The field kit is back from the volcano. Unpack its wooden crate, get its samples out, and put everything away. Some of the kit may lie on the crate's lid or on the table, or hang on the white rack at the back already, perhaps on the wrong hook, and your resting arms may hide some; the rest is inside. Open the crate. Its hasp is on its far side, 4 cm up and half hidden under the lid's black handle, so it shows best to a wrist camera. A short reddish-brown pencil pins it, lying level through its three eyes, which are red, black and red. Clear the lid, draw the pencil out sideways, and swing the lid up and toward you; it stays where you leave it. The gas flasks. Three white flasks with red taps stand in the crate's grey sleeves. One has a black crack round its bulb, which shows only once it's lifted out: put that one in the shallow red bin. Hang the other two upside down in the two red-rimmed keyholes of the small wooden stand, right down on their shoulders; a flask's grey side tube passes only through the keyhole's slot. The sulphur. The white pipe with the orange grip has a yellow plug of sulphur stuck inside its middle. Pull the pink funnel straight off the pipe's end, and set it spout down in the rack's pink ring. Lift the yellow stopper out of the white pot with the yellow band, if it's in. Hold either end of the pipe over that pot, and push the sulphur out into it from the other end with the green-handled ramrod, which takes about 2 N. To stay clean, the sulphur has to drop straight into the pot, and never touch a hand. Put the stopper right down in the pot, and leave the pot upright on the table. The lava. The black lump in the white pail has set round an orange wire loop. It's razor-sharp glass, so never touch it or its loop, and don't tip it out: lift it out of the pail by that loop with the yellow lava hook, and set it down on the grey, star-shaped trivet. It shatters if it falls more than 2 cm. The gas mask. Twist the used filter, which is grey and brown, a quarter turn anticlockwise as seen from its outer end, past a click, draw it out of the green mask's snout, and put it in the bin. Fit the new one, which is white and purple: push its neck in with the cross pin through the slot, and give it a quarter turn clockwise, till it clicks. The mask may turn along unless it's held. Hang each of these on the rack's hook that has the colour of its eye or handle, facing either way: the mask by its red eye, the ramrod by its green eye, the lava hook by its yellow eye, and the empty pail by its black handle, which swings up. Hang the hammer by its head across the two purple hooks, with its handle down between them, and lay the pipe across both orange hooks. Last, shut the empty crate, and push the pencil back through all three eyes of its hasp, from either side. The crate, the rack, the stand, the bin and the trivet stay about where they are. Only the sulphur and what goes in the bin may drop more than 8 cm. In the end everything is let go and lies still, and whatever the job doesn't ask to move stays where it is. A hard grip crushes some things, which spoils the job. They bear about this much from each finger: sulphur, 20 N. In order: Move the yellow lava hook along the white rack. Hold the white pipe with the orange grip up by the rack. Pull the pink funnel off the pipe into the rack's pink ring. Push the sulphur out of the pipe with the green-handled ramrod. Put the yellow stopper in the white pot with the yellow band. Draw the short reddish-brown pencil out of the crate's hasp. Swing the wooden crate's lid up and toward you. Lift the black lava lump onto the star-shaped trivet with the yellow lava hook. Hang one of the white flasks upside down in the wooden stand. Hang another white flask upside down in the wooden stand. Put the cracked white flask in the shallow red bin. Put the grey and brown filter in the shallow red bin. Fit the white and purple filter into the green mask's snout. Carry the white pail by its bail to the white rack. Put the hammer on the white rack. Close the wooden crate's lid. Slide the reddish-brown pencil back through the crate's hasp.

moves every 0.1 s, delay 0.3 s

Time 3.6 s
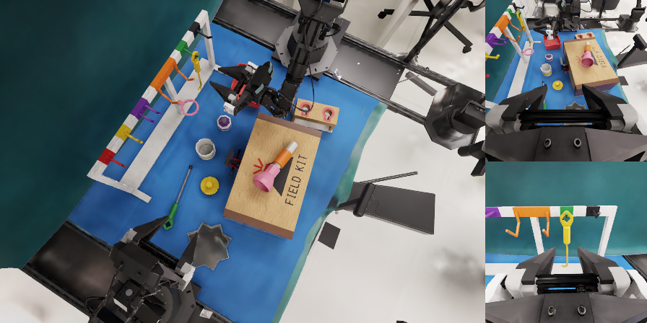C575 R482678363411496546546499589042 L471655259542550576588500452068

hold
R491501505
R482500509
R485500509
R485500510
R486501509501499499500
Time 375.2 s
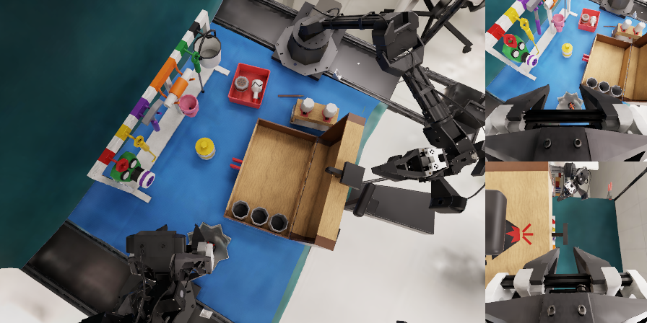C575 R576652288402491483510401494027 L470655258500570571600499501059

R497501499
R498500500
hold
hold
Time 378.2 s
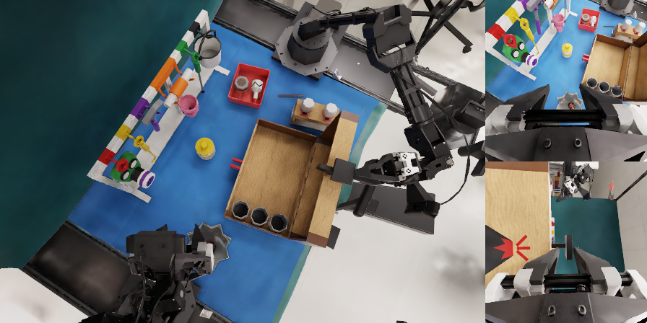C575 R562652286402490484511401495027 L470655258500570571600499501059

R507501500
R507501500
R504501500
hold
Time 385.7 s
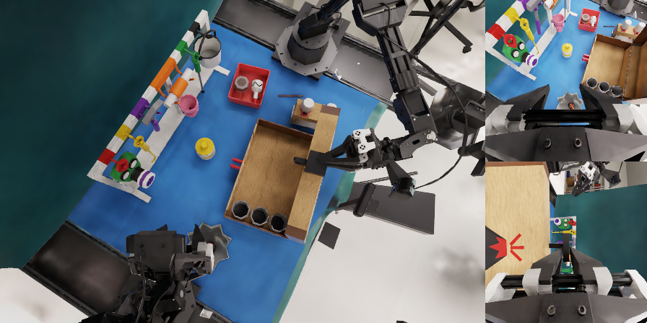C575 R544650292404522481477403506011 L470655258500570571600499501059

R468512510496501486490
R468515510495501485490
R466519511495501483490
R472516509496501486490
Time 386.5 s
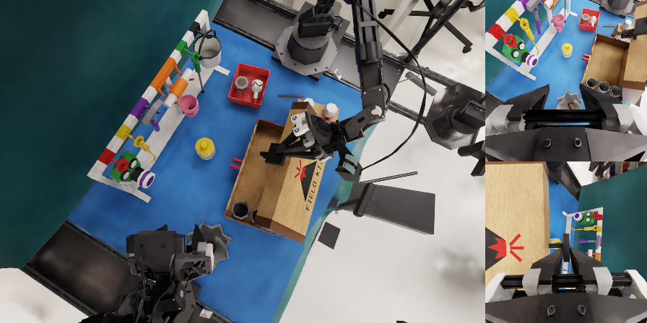C575 R523657299417552479445419517011 L470655258500570571600499501059

R475525508494499483490
R480521506495499486490
R481523505495499486490
R480527506494499484490
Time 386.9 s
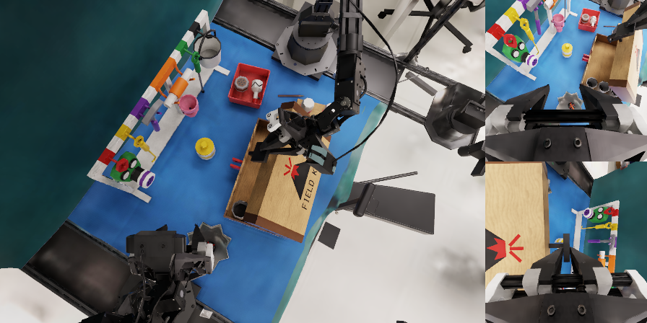C575 R514663302426563476433429522011 L470655258500570571600499501059

R484523504495499487490
R485525504495499486490
R483529504494499484490
R487525503495499486490
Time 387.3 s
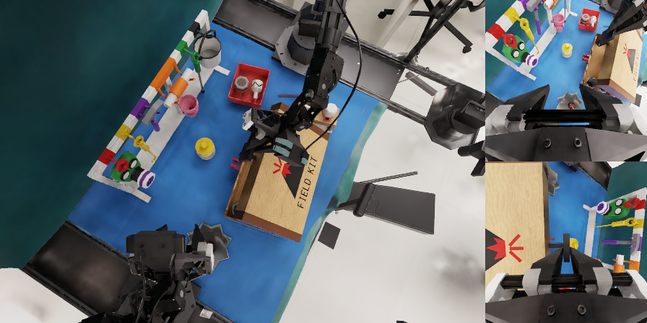C575 R506671305439574472421444526011 L470655258500570571600499501059

R487528503494500486490
R486534503493501483490
R488529503494501486490
R490529502495501487490
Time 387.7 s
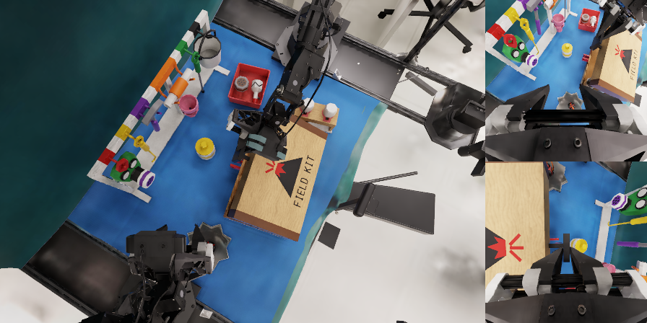C575 R501680307453582467412461527011 L470655258500570571600499501059

R491529501495501486490
R492531501494501486490
R495521500496501491490
R497518500496501492490
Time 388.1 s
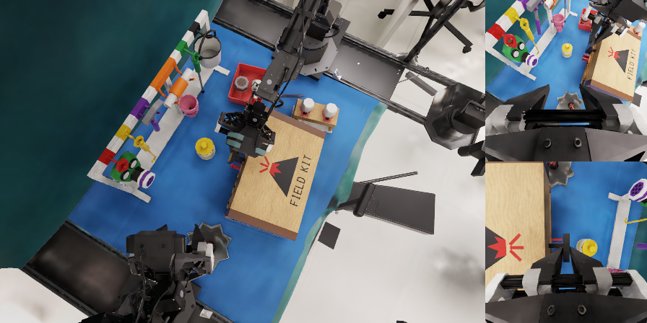C575 R497689308467587463407477529011 L470655258500570571600499501059

R497517499496501493490
R497518500497501493490
R498515499497501494490
R498514499497501494490
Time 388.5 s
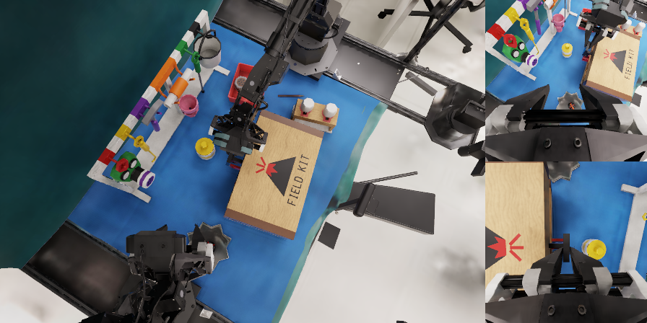C575 R495695309476588460405488530011 L470655258500570571600499501059

R499513499498501494490
R499512498497501495490
R499512498497501495490
R499510499498501496490
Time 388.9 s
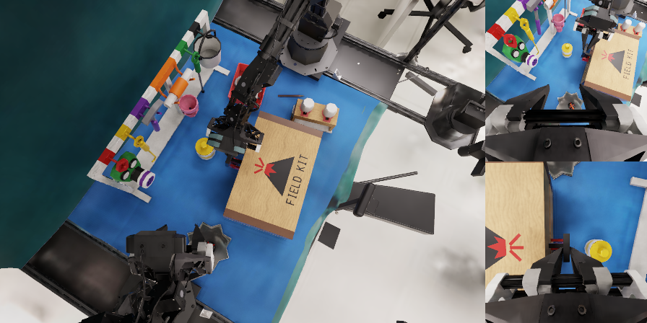C575 R494700309483589457405496530011 L470655258500570571600499501059

R499506499498501498490
R500505499
R500505499
R500505499
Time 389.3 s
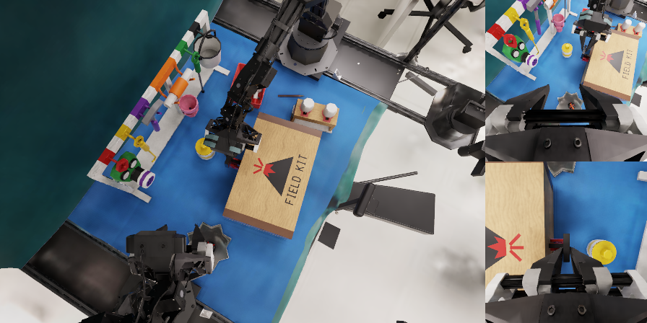C575 R494703309486589456405500530011 L470655258500570571600499501059

R500505499
R499504498
R500505499
R500505499
R500504499
R500505499
R500505499
R500504499
R500504499
R500505499
R500505499
R500505499499501499519
R500504499499501499519
R502493504499501499514
R505481510
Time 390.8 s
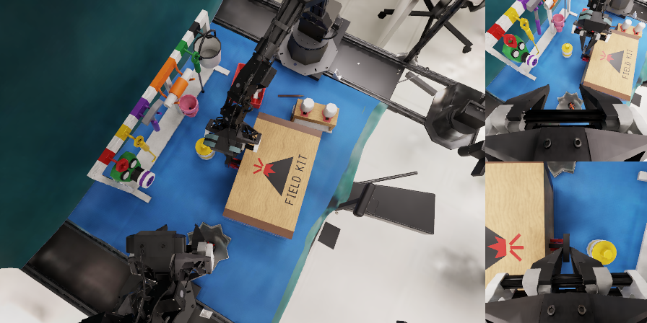C575 R494703309487589456404500530013 L470655258500570571600499501059

R505469514
R505462515
R504474510
R502485505
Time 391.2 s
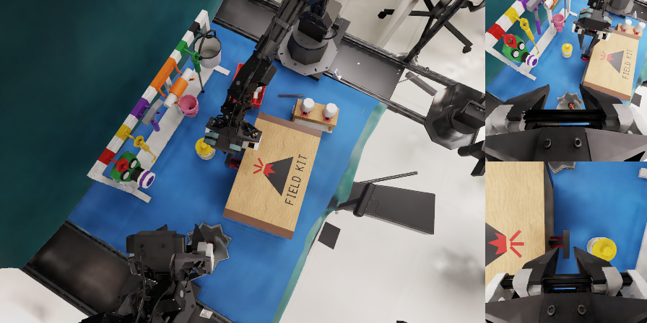C575 R494703311487589457404501530029 L470655258500570571600499501059

R502493501
R501495499
R501494499
R501494499
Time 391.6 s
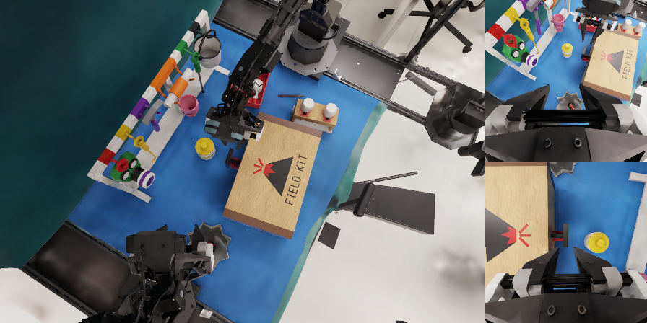C575 R495694315487589456404501529029 L470655258500570571600499501059

R501495500
R500497500
hold
hold
hold
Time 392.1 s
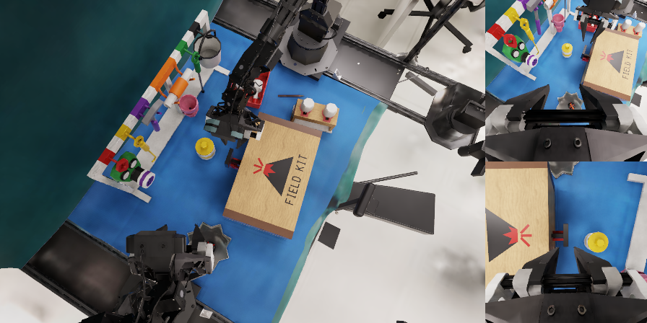C575 R495693315487589456405501530029 L470655258500570571600499501059

hold
R505498508501492500500
R511496516501484501500
R514495521501480501500
R515495522501479500500
R516496522501479500500
R516496522501479500500
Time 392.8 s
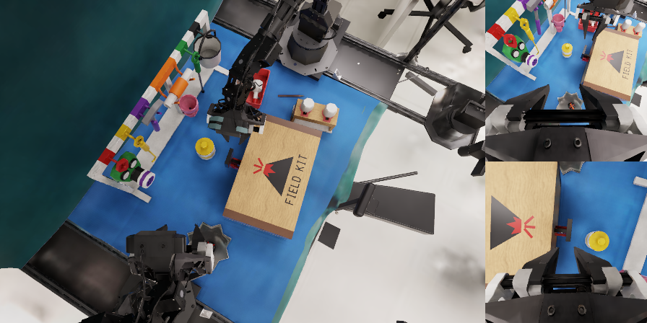C575 R497692318492589455402500518029 L470655258500570571600499501059

R517498523502479500496
R516499523502479500500
R517501522502478500500
R516502522502478499500
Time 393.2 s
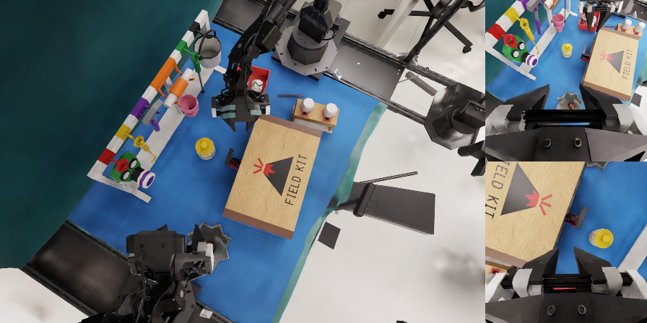C575 R502690326502590456400498490028 L470655258500570571600499501059

R517503522502478499500
R517504523502479499500
R517506523502479499495
R517507523502478500495
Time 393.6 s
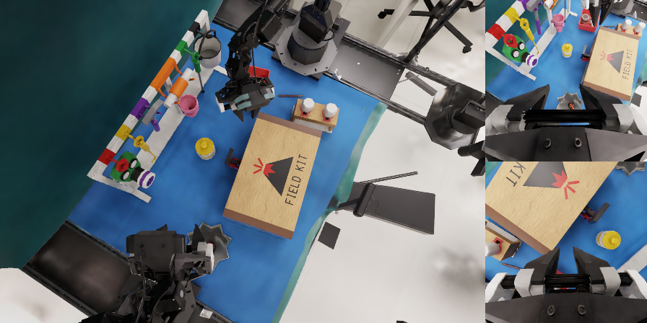C575 R507689335512591459407496463025 L470655258500570571600499501059

R517509523502478500500
R517510524503478500500
R517511524503478499500
R517512525503478499500
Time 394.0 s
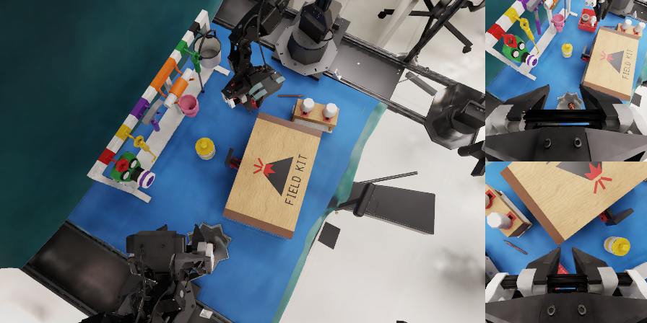C575 R512689342520591464418496442021 L470655258500570571600499501059

R517514525503477499500
R517515525503477499500
R517516525504478499500
R517517526504478499500
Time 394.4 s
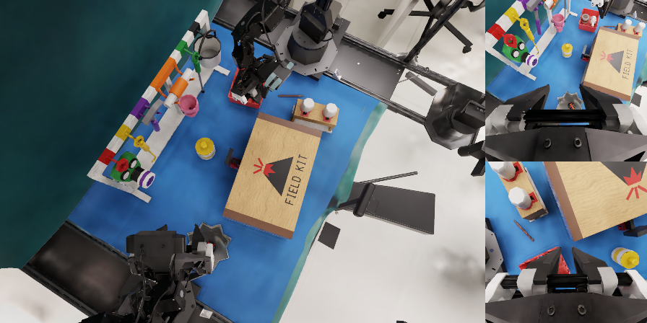C575 R518692351528592474440495420021 L470655258500570571600499501059

R517518526504478499500
R518518526504477499500
R518519526504477499500
R519519526504477499500
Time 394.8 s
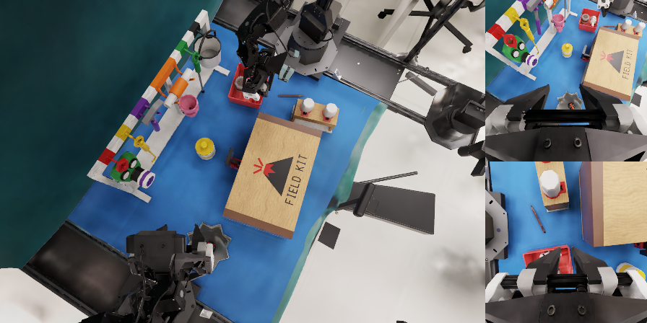C575 R522696359532594484464496407021 L470655258500570571600499501059

R519527520503482499500
R520533514503487498500
R515526509503492498500
R510515506503495497500
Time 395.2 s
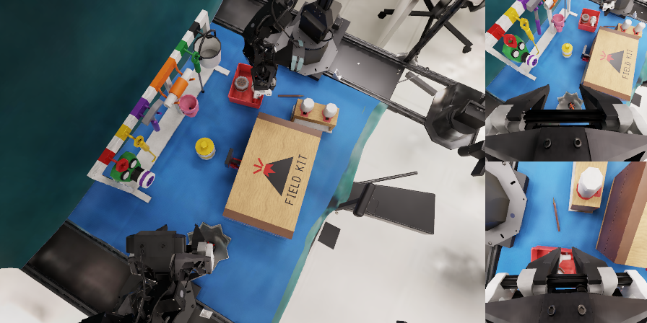C575 R527702368532594494489498401021 L470655258500570571600499501059

R507508504503497497500
R507507503503498497500
R507507503503498497500
R506507503503498497500
